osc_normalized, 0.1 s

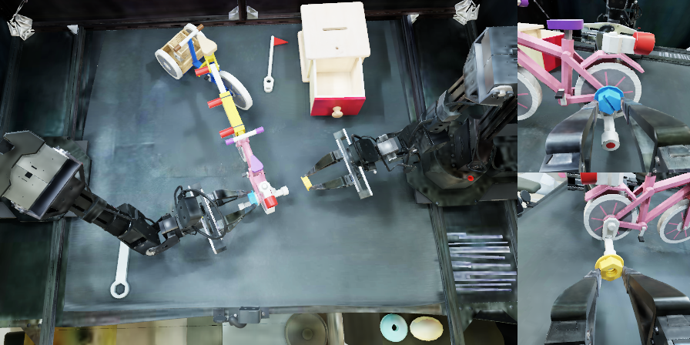R -43 -145 69, -27 92 -28, 95 31 9, 22. L -85 -4 73, 36 -93 -1, -93 -36 8, 24. Camera -290 -27 914, 30 0 -95, -3 -100 -1

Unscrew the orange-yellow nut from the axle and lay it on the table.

[-0.014, -0.021, -0.002, -0.075, 0.075, -0.036, 1.00, 0.005, 0.006, -0.039, 0.027, -0.065, -0.001, 1.00]
